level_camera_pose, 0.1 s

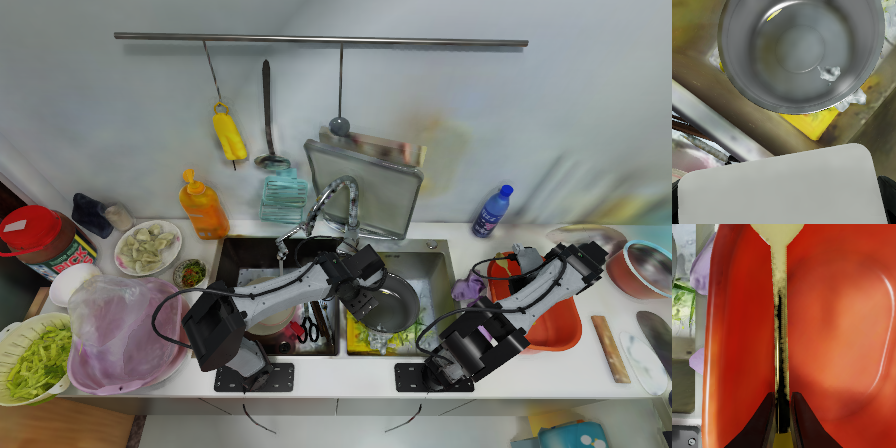R 463 805 347, 2 97 25, 99 -5 11, 9. L 66 866 368, 23 94 24, 62 5 -79, 89. Camera 1178, 2 83 56, 100 -2 0
R616701337502597525599495511009 L516716342523594524562505421089

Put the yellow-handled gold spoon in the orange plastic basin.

R619702337501595531600496508000 L521721345523594525562505422048
